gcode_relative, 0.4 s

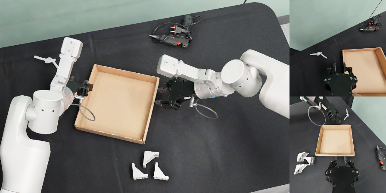R 527 -84 77, 27 64 -72, 92 -40 0, 31. L 620 140 71, 60 -23 -76, -43 -90 -6, 33. Camera 173 42 976, 37 -8 -92, -21 -98 0

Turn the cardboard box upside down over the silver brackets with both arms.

T1 G91 G1 X39.5 Y2.0 Z-2.7 A-3.6 B1.9 C-0.6 S31.3
T2 G91 G1 X4.4 Y-12.0 Z-0.7 A0.3 B4.6 C-0.8 S32.1
